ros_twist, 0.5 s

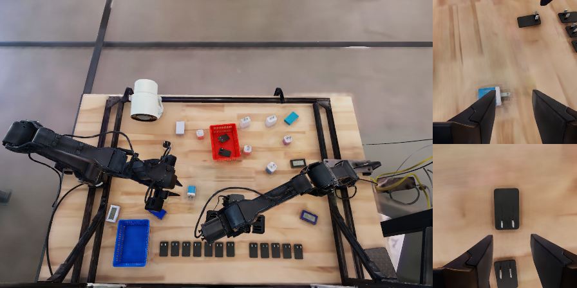R -174 -51 70, 6 -2 -100, -9 -100 1, 31. L -68 141 133, -14 -65 -75, -98 21 0, 29. Camera -302 15 1041, 41 -1 -91, 0 -100 1

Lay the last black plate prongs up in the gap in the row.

right_twist: {linear: {x: 0.000, y: 0.004, z: -0.077}, angular: {x: 0.02, y: -0.01, z: 0.02}}
right_gripper: {position: 0.030}
left_twist: {linear: {x: 0.000, y: 0.000, z: -0.001}, angular: {x: 0.00, y: 0.00, z: 0.00}}
left_gripper: {position: 0.030}
